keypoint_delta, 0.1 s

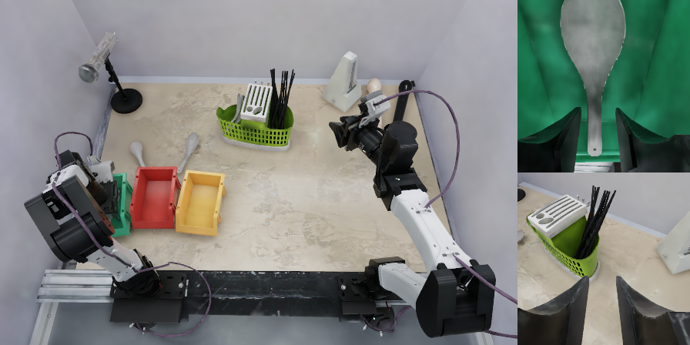R 208 696 518, -50 10 86, 87 1 50, 30. L -441 947 352, -1 99 12, 99 -1 16, 34. Camera 975, 0 88 47, 100 0 0

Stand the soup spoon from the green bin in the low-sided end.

R500500500496500498504500502 L495500506497501499506501501
